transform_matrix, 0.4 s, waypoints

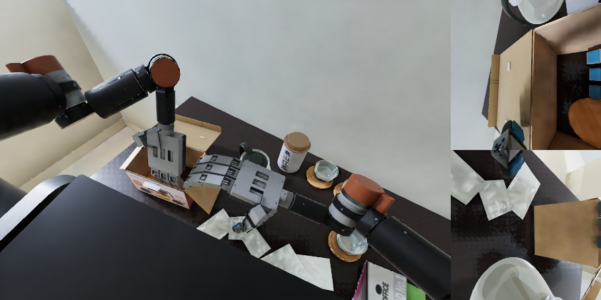R 348 124 92, -8 23 -97, -53 -84 -16, 142, tips -101 -34 149, -169 -207 122, -141 -227 118, -110 -244 117. L 466 365 111, 85 4 -53, -41 -58 -70, 139, tips -105 38 147, -154 200 130, -124 217 129, -92 229 129. Base. Head 24 52. Camera 124 25 682, 56 26 -79, 41 -91 0
right matrix: 0.846 -0.527 -0.082 0.348 -0.498 -0.835 0.232 0.124 -0.191 -0.155 -0.969 0.092; gripper: 0.142; thumb: -0.101 -0.034 0.149; index: -0.169 -0.207 0.122; middle: -0.141 -0.227 0.118; ring: -0.110 -0.244 0.117
left matrix: 0.334 -0.414 0.847 0.466 -0.813 -0.581 0.037 0.365 0.477 -0.701 -0.531 0.111; gripper: 0.139; thumb: -0.105 0.038 0.147; index: -0.154 0.200 0.130; middle: -0.124 0.217 0.129; ring: -0.092 0.229 0.129
base: 0.000 0.000 0.000
head: 0.418 0.906

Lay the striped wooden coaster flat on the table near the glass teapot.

right matrix: 0.853 -0.514 -0.085 0.348 -0.486 -0.844 0.227 0.124 -0.189 -0.152 -0.970 0.093; thumb: -0.101 -0.035 0.149; index: -0.168 -0.206 0.122; ring: -0.110 -0.243 0.118
left matrix: 0.335 -0.411 0.848 0.466 -0.813 -0.581 0.040 0.369 0.476 -0.702 -0.529 0.111; gripper: 0.142; thumb: -0.104 0.039 0.146; ring: -0.091 0.229 0.130
base: 0.000 0.000 0.001
head: 0.416 0.907
